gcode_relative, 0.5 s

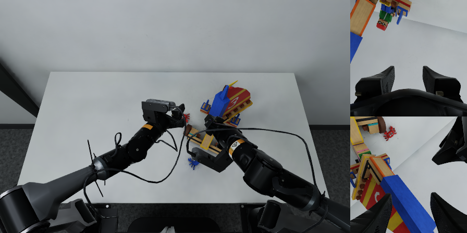R 246 -108 304, 75 26 -61, 21 77 60, 50. L 328 10 250, 79 -50 -35, 35 84 -41, 47. Camera -4 14 884, 42 -1 -91, 1 -100 1

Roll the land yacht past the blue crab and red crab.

T1 G91 G1 X10.6 Y14.2 Z-54.7 A-7.4 B4.4 C-2.0 S49.4
T2 G91 G1 X14.8 Y46.5 Z24.8 A-2.8 B0.1 C3.1 S47.1
